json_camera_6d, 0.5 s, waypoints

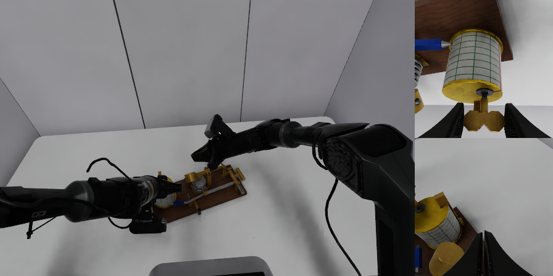R -31 53 687, -84 29 45, 25 -54 80, 0. L -140 127 632, 1 11 99, -100 2 0, 35. Camera 635, -1 -73 -69
{"right": {"position": [-0.031, 0.053, 0.687], "rotation": [-0.479, -0.788, -0.387, 0.247, -0.544, 0.802], "gripper": 0.000}, "left": {"position": [-0.140, 0.127, 0.632], "rotation": [0.017, 0.994, -0.106, -1.000, 0.017, 0.004], "gripper": 0.035}}

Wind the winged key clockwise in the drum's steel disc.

{"right": {"position": [-0.031, 0.053, 0.687], "rotation": [-0.479, -0.788, -0.387, 0.246, -0.544, 0.802], "gripper": 0.000}, "left": {"position": [-0.136, 0.128, 0.632], "rotation": [0.011, 0.994, -0.110, -1.000, 0.013, 0.015], "gripper": 0.022}}
